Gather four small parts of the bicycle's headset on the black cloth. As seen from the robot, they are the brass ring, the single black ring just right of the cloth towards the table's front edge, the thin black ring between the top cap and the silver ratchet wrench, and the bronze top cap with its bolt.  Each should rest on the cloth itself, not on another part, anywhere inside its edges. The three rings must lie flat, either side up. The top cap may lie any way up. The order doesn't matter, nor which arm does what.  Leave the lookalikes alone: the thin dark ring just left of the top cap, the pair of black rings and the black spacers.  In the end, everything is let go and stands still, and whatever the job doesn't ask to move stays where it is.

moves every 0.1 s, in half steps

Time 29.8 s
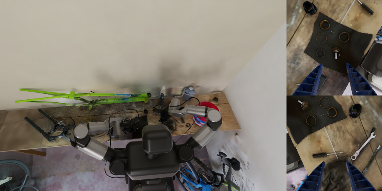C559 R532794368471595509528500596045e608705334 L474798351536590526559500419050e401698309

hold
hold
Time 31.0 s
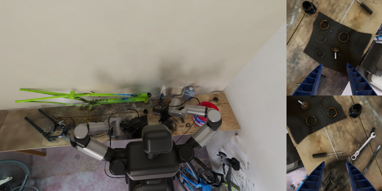C559 R532794368471595509528500596045e608705334 L474798350536590526559500419050e401698309

done
